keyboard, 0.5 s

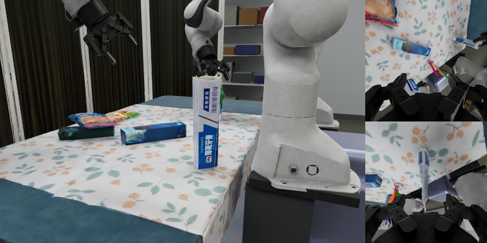R 144 113 1111, 31 70 -64, 92 -4 39, 85. L -173 3 819, 57 80 16, 57 -53 63, 85. Camera 282, 0 25 97, 100 1 0

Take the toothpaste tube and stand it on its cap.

R> a18 r43 w39
